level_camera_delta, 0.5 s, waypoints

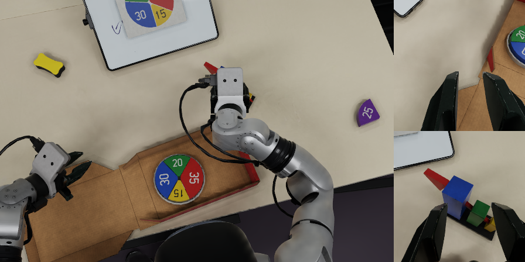R 72 820 368, 6 55 83, 100 -9 -1, 45. L -232 809 198, 56 57 60, 74 -2 -67, 23. Camera 929, 0 95 31, 100 0 0

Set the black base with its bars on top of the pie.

R530498498483427500520 L500500500500500500501
